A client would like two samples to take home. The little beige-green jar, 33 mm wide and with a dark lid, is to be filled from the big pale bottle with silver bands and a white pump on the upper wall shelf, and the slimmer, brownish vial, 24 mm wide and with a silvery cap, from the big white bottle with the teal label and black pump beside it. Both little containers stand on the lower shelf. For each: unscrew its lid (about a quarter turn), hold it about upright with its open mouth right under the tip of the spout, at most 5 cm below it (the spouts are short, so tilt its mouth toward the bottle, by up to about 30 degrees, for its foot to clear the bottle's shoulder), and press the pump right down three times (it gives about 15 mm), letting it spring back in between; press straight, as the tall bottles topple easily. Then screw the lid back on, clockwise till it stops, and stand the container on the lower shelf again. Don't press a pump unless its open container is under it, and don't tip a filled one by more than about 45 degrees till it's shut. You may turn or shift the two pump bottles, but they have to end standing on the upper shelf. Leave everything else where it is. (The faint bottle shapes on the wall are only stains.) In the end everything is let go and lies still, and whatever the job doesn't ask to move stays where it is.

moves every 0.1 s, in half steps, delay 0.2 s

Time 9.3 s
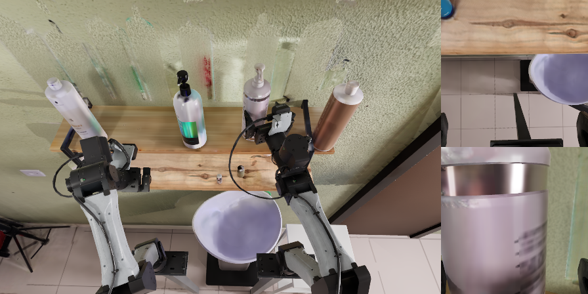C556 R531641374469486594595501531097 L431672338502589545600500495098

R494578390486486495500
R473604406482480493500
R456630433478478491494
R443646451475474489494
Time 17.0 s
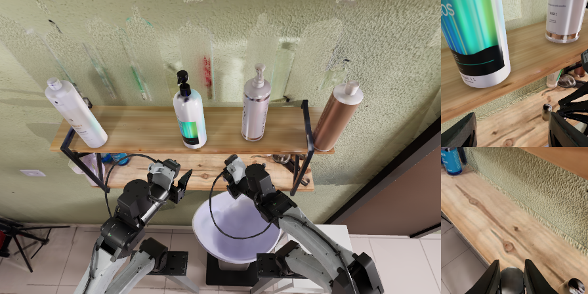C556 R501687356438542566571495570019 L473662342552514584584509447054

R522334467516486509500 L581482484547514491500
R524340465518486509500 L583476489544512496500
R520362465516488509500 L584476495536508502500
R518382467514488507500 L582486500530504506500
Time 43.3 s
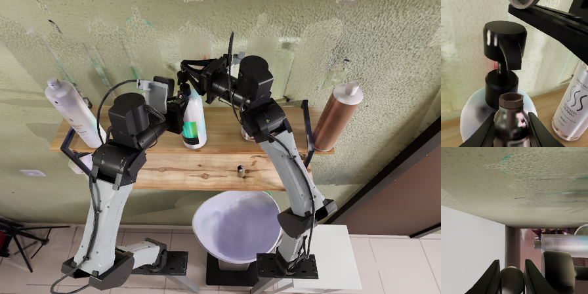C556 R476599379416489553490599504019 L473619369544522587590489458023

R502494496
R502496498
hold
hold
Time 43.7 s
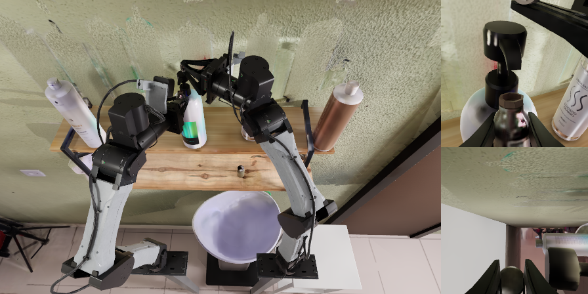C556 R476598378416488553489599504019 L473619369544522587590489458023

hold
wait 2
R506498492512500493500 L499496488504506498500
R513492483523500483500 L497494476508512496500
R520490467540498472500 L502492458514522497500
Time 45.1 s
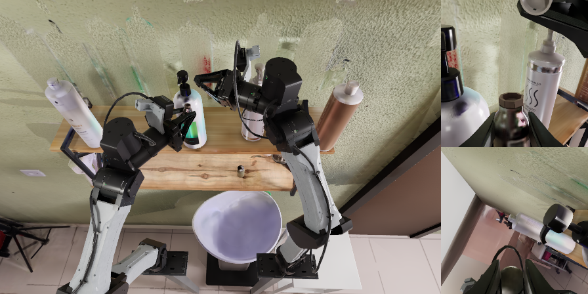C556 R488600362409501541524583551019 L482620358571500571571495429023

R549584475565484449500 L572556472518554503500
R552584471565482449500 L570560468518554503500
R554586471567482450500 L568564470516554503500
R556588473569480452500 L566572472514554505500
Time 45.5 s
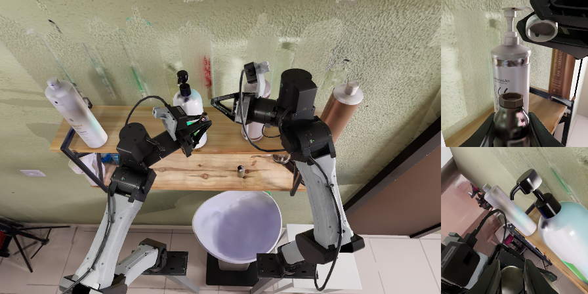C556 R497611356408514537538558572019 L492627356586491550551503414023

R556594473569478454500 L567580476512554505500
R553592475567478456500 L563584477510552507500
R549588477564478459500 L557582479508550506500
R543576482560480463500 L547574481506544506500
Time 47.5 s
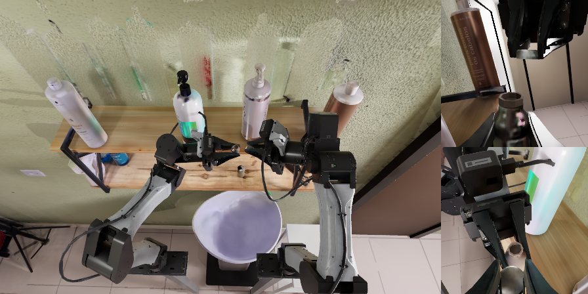C556 R515637343412532536532485593019 L510650348599487497499522402023

hold
hold
hold
hold
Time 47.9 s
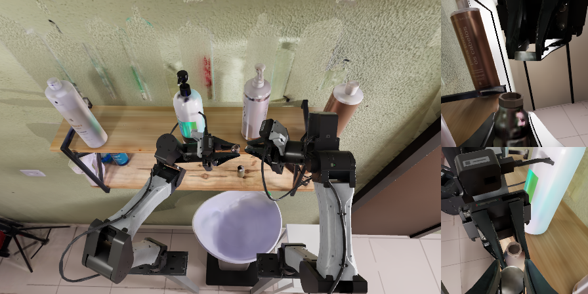C556 R515637344412532536532484593019 L510650348599487497500522402023

hold
R488498501500492498500
R474496505500484496500
R464492508504476494500
R458488506508472492500
R464488500512474495500
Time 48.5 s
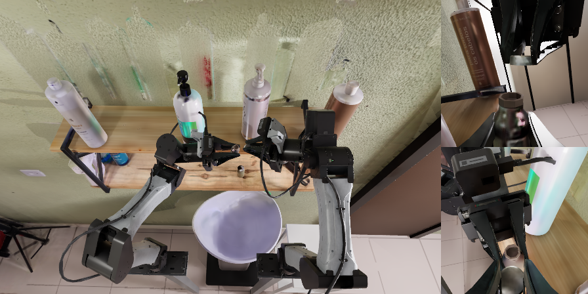C556 R513639346411534530527487595019 L510650348599487497500522402023

R468488496514478495500
R478492493512486497500
R486494491510490499500
R492498492508494498500
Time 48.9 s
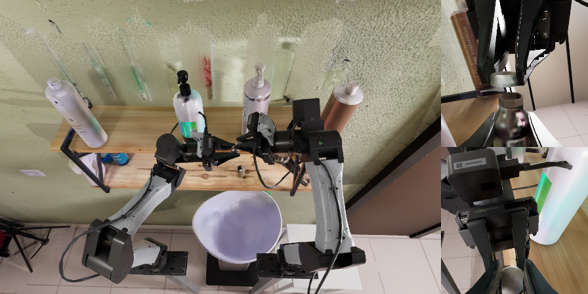C556 R508639348409536521517485597019 L510650348599487497500522402023

R492502492508494500500
R492506494506496500500
R492510492
R492512492 L498494498
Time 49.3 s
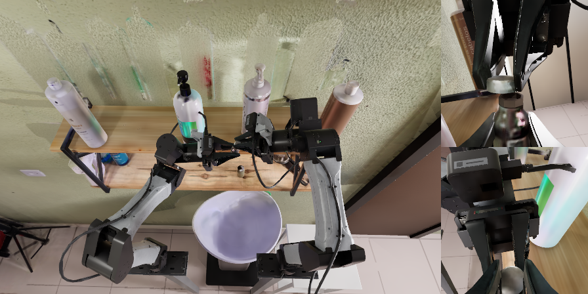C556 R507640348409535521516483597019 L510650348599488497499521402023

R492516494 L498494498
R496518500498500496500 L498488496502500496500
R500518504496502494500 L498484492504500496500
R502518506496504492508 L498482492504500496500
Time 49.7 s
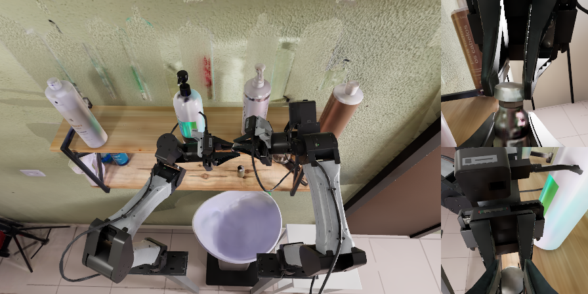C556 R507641348408534520514482597019 L510650348599487497500522402023

R501524510497506490500 L497478490506500496500
R503522512492506492500 L497478490506500496500
R505522512488506491500 L497478490506498494500
R503522510486508493500 L497476490508492494500
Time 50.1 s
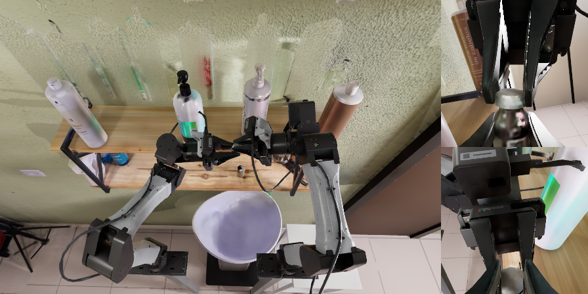C556 R507641348408534520514482597019 L510650348599487497500522403023

R501520512484512495500 L497478490508486492500
R501522510482518497500 L496476492511478489500
R502522508484522497500 L497474490511472487500
R502524506482526499500 L495476488511466485500
R500526508480528499500 L495478490513462485500
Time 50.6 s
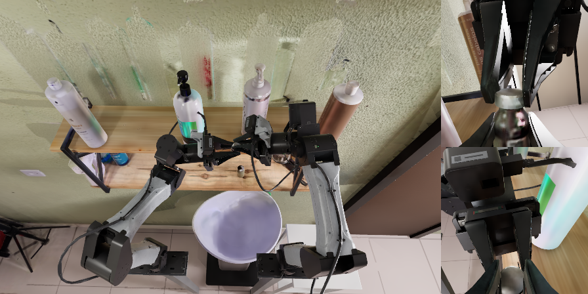C556 R507641348408532523519484597019 L511649349599486504507523403023

R499530510478532499500 L494480494513460485500
R499532512478534499500 L494480496513458485500
R499530512480538501500 L492486498511450483500
R497528510480542503500 L492492502511442483500
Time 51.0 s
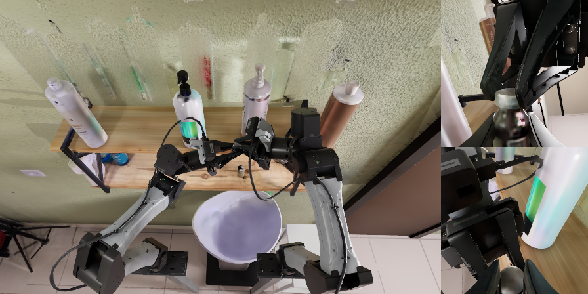C556 R507640347411530535531484594019 L511648348596480522526525407023

R498522508482544505500 L490500507509436484500
R498514506484544507500 L489508513507434486500
R496516506483542509500 L489514515507432488500
R496518506483542509500 L489518517505432490500
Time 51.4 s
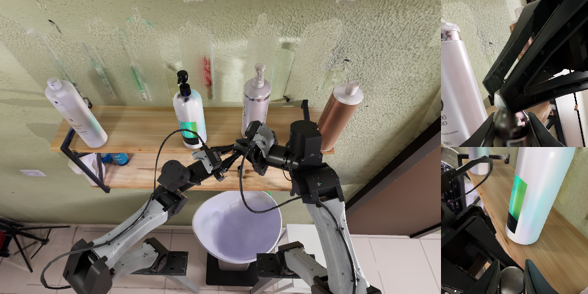C556 R508639347420527553551484585019 L511647348583471547554525420023

R496520506483538509500 L487520513504438492500
R498522508481534509500 L489524515502444496500
R498528508482530507500 L491528516500452500500
R498526506484526507500 L491528514500460502500
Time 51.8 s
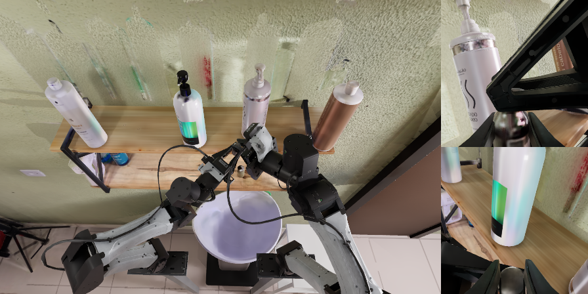C556 R508638347430524568567488573019 L511646349562462569578522441023

R498520502486516505504 L493526510500472504500
R498516500488508503500 L494524508500482506500
R498500494490504501500 L496522506500490508500
R501486490490502499500 L498522506500492508500
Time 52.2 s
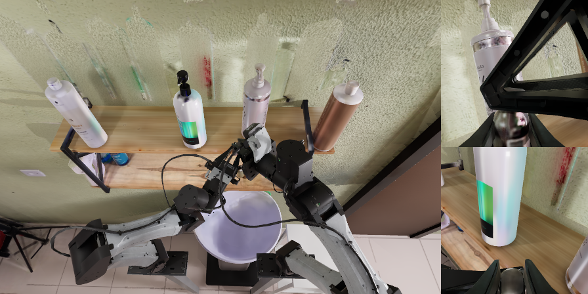C556 R508639348437524574574492566019 L510646350551460576586521453023

R498486492492502500500 L498522506500494506500
R498486494 L496522506500494506500
R500488492 L498524506498496508500
R500486492 L500522506498496508500
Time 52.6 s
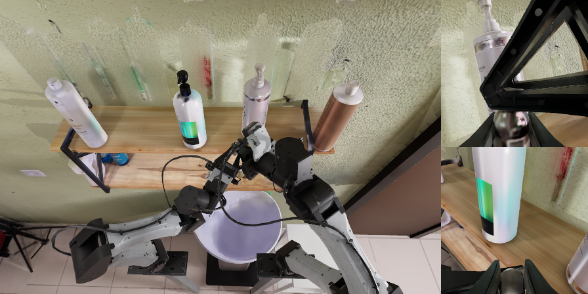C556 R508639348437527573574493567019 L510646349550459576586521454023

R503482490 L500516504498498506500
R503480490 L502514502
R503480490 L502512502
R500482494 L502510502
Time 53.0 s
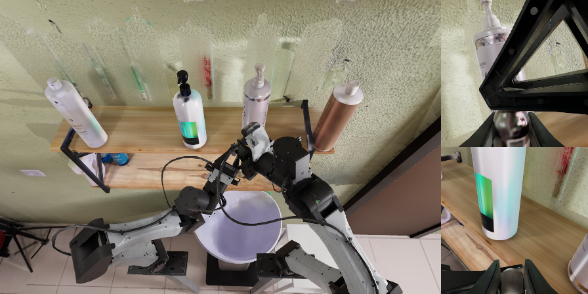C556 R508640348438530573575494566019 L510647350550460577587522455023

R500482494 L502508500
R500484494 L502508500
R500484494 L502508500
R502486496 L502508502
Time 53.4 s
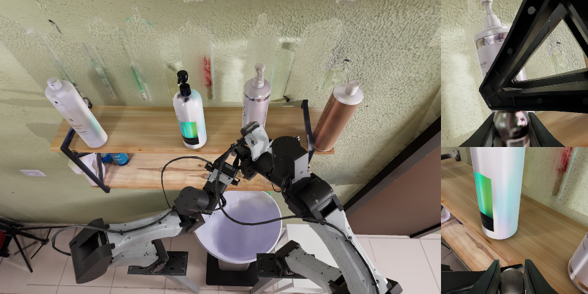C556 R508640348438530573575494566019 L510647350550460577587522455023

R502486496 L504508502
R502488496 L502508502
R502488496 L502508502
R502488496 L502508502
R502488496 L502508502
R500490496 L502508502
R500490496 L502508502
R500490498 L502508502
R500490498 L502508502
R502490498 L502508502
R502490498 L502508502
R500492498 L502508502
R502492498 L502508502
R502492498 L502508502
R502492498 L502508502
R502494498 L504510502
R502494498 L504510502
R502496498 L504510502
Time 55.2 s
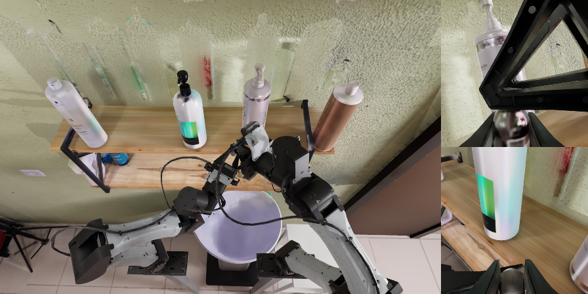C556 R508639348438530572575495566019 L510647349550459576586522455023

R502496498 L504510502
R502496500 L504510502
R502496500 L504510502
R502496498 L504510502
R502496498 L504510502
R502496500 L504510504
R502496500 L504510504
L504512504
L504510504
L504512504
R498512504 L504512504498498502531
R495528510 L504512504498498502531
R493554512490500495500 L498496494500500498517
R482604531473500482500 L483460477507502486500
R471628547463500476500 L468458458507502484500
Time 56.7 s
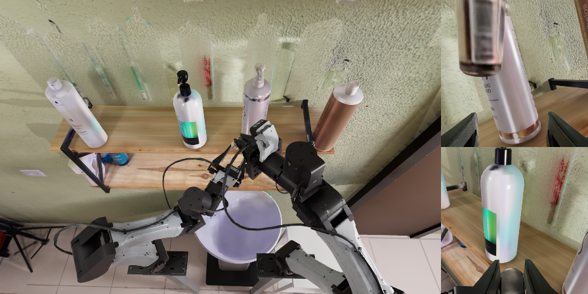C556 R511625342435509575575492566019 L511655351551468580586527456053

R469630548463502476500 L459462440507502484500
R471628549463502476500 L448478429507506488500
R473628549463502476500 L438500428502506494500
R499644556465508478500 L440490453502516496500
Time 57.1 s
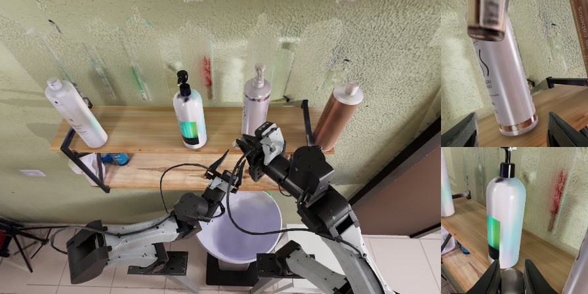C556 R510626342434510575574492566019 L507656344552467579585527455053

R531638554473512484500 L447466475502526492500
R560634539480516493500 L481434485503532486500
R565632526484512499500 L515416479501536480500
R546648509484506501500 L525416475503532480500
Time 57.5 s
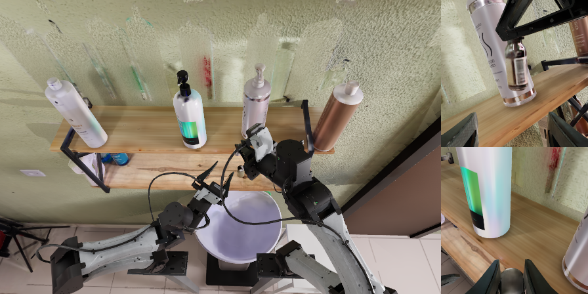C556 R514648353443529577579497561019 L499661341558475577580532450053

R524662503484500501500 L511418479507522476500
R492676500480494499500 L497432484507514478500
R476678499480492497500 L495436486507508480500
R462676500482492495500 L491434487507506480500
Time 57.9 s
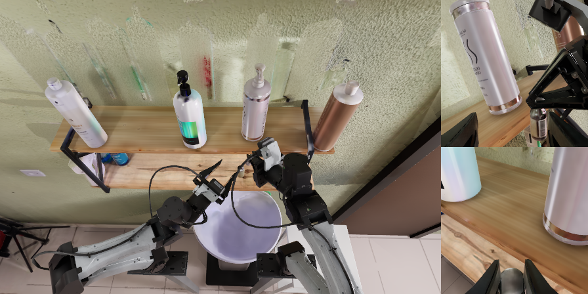C556 R521671355446532578582501557019 L503659340566476571575530441053

R454676497482494493500 L491434487507506480500
R446674501483496489500 L491444489507506482500
R442678507481500485500 L492464492505504488500
R432662526481502483500 L492482496502502494500
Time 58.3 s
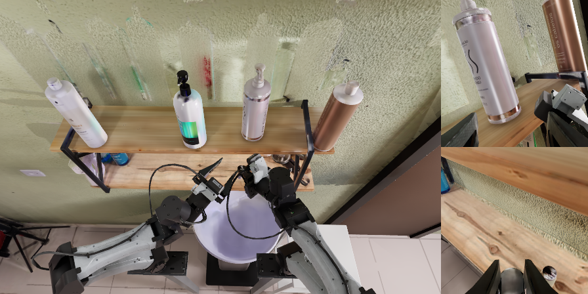C556 R511695356440535572577501563019 L503653339566471569575527440053

R428646542481506481500 L494488498
R439620557481508483500 L496492500
R452590565485510487500
R468548570492510494500
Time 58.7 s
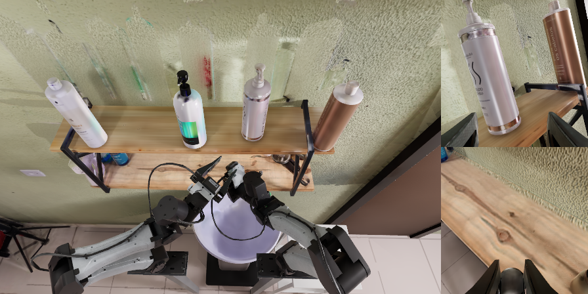C556 R498720362442548566575500566019 L503651338566468568575526439053

R477532563496510498500
R490526538498506500500
R499524520498506500500
R504522506
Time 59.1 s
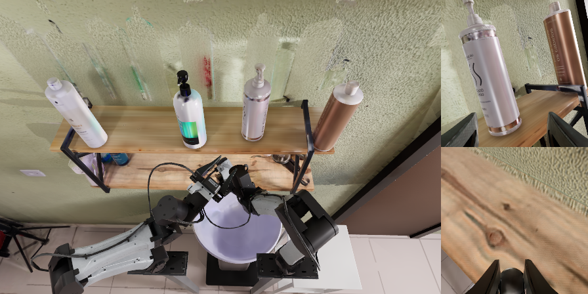C556 R492728372445552566577500564019 L503651338566468568575526439053

R506520504
R506518502
R508518500
R508516498
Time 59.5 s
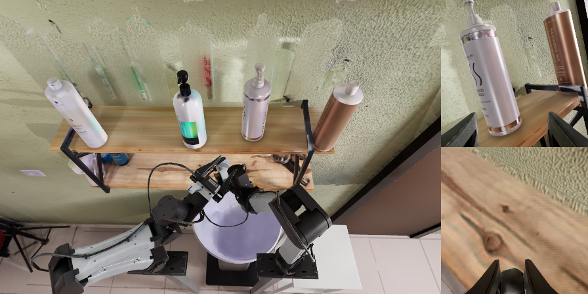C556 R492729373445551566577500564019 L503651338566468568575526439053

R508514498
R510512499
R510514499
R508512498
R508512498
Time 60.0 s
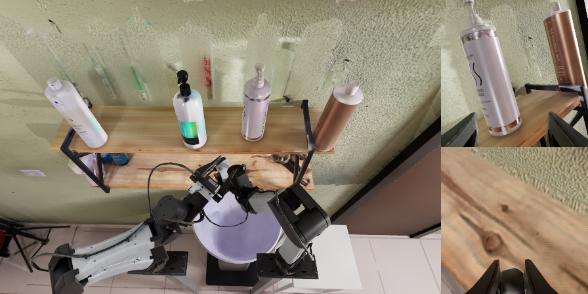C556 R492730373446551567578501563019 L503651338566468568575526439053

R506510496
R504508496
R504506496
R502504496
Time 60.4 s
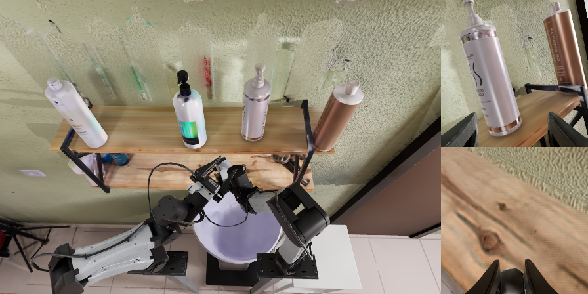C556 R492731373447552567579501562019 L503651338566468568575526439053

R502504498
hold
hold
hold
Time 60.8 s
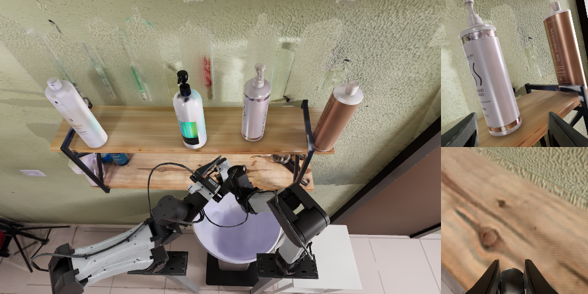C556 R493731373447552567579501562019 L503651338566468568575526439053

R500500500500500500528
R500500500500500500528
R500500500500500500515
hold
hold
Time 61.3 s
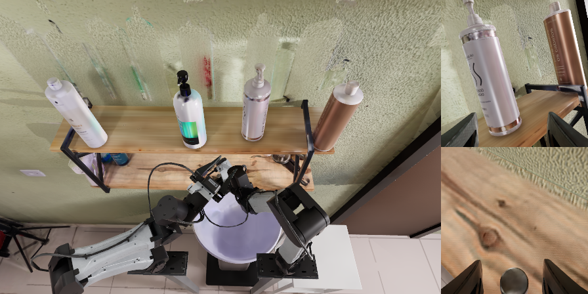C556 R493731373447552567579501562045 L503651338566468568575526439053

hold
R513470483506502502512
R526440463510504505512
R570438466510518505506
R605452480510528505500
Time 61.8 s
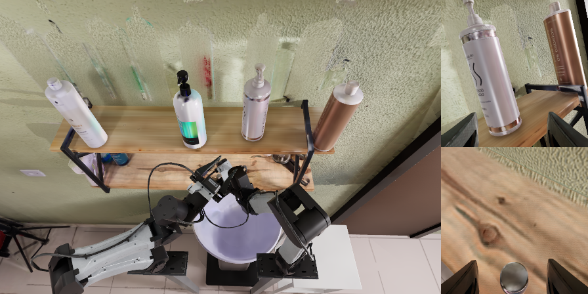C556 R495730370448553567579500561057 L503651338566468568575526439053

R622498497500534500500
R616526504494532498500
R588526507494524498500
R566518502494518500500
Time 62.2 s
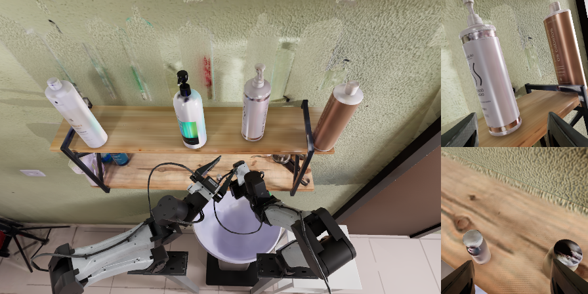C556 R514726368460550577588500547057 L503651338566468568575526439053

R532502502500508502500
R510492499
R498490498
R496488500
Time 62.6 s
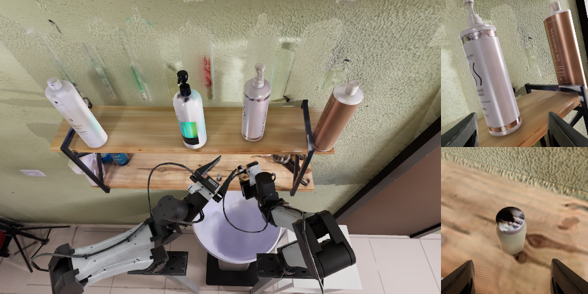C556 R523730369468553578593500538057 L503651338566468568575526439053

R496488500
R494488500
R494490500
R496492500
R496496498
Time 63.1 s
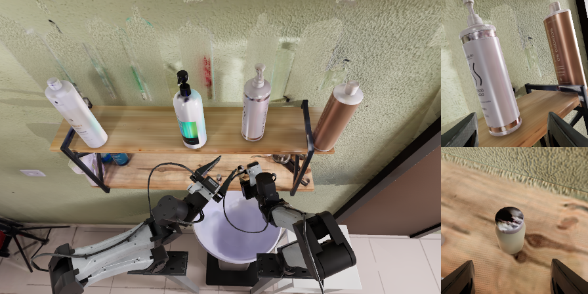C556 R523729369467552579592500538057 L503651338566468568575526439053

hold
hold
hold
hold
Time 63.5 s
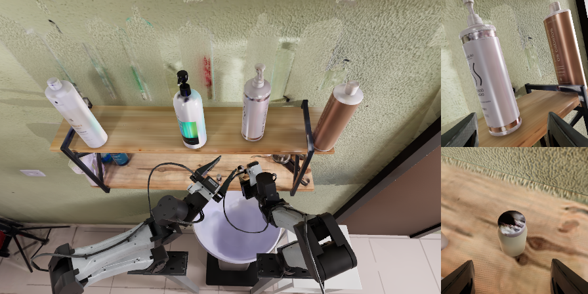C556 R522729369466552579592501539057 L503651338566468568575526439053

R491506514
R482510529
R476518545
R473510559
R471496562
R471494556
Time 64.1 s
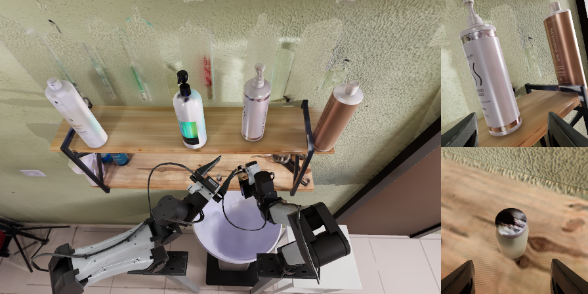C556 R521732373467553578592501539057 L503651338566468568575526439053

R476494545502498500494
R478492537502498500494
R482492527502498500491
R485494519502500500494
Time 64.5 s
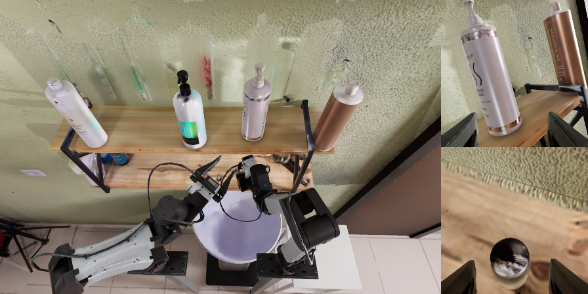C556 R519733379467553578592501539052 L503651338566468568575526439053

R487496515
R489494513
R487494513
R487494513
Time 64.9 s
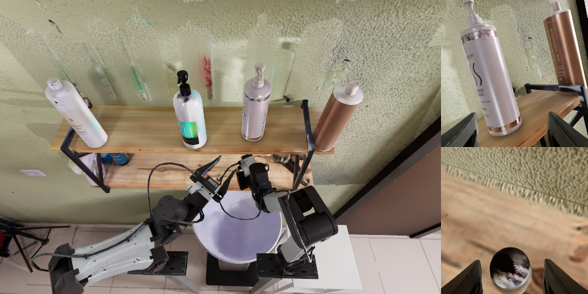C556 R518733380467553578592501539046 L503651338566468568575526439053

R491496512
R498496508
R500498504
hold
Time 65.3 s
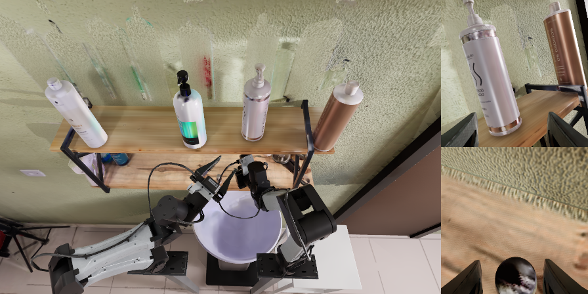C556 R517732381466552578592501540046 L503651338566468568575526439053

hold
hold
hold
R500500500500500500494
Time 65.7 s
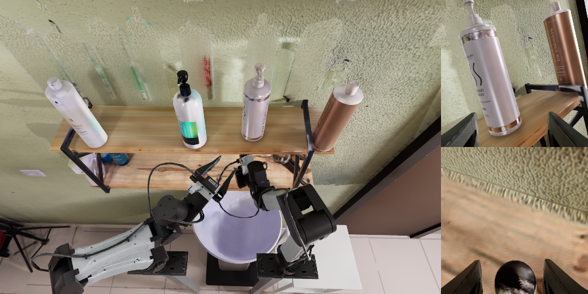C556 R517732382466552578592501539046 L503651338566468568575526439053

R500502500500498500494
R500502500500498500489
R500500500500498500489
R500498500500498500489
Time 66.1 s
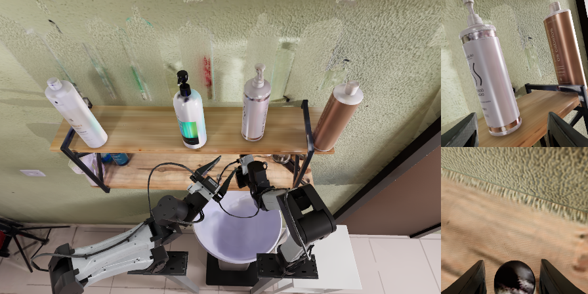C556 R517732381466552578592501539037 L503651338566468568575526439053

R500498500500498500489
R500498500500500500489
R502498500500500500489
R502498500500500500494
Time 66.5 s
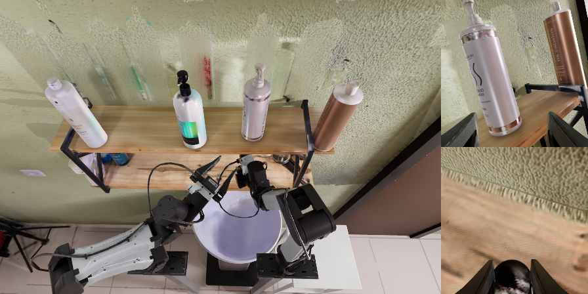C556 R517732382466552578592501539027 L503651338566468568575526439053

R502498500500500500494
R501478474506496500494 L500500500500500500509
R503458450512490501504 L500500500500500500509
R517438415516484503500 L500500500500500500505
